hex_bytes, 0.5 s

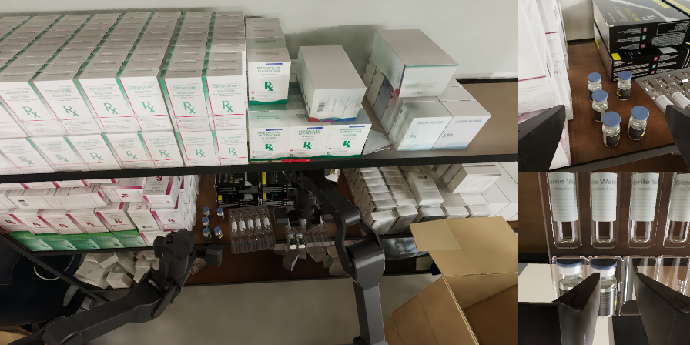R 145 787 439, 4 99 -14, 100 -3 8, 23. L -184 727 385, 14 38 92, 99 1 -15, 69. Camera 853, 0 75 66, 100 0 0

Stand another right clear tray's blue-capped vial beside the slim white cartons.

7F97A28268207127D5BAA800800800800800800344
